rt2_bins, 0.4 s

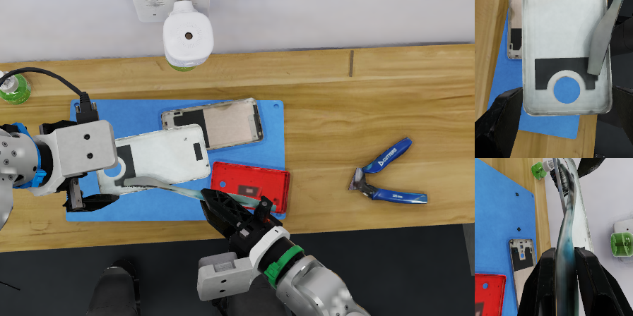R 214 1 180, 61 70 -36, 54 -4 84, 15. L 251 125 179, 10 -56 -82, -98 -21 2, 69. Camera 144 9 864, 18 -6 -98, 1 -100 6

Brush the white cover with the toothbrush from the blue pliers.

0 139 100 124 142 126 142 255 128 128 128 128 128 128 166
